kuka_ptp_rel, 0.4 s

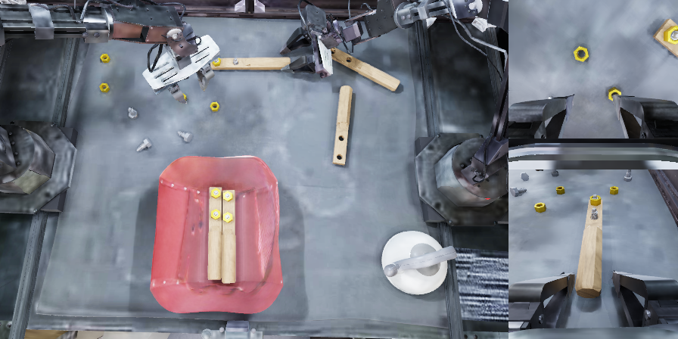R joints -58 29 27 92 49 -138, 288 -87 22, -9 84 -53, 100 9 -2, 40. L joints 26 13 16 -1 60 -101, 164 115 75, 0 -1 -100, 60 -80 0, 41. Camera -246 -27 831, 30 1 -95, 3 -100 0

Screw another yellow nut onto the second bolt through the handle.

R: PTP_REL {A1 0.22, A2 -0.26, A3 0.52, A4 0.38, A5 -0.10, A6 -0.33}
R: GRIP(39.2)
L: PTP_REL {A1 -1.61, A2 8.49, A3 -4.37, A4 -0.02, A5 -4.00, A6 -1.55}
L: GRIP(41.6)
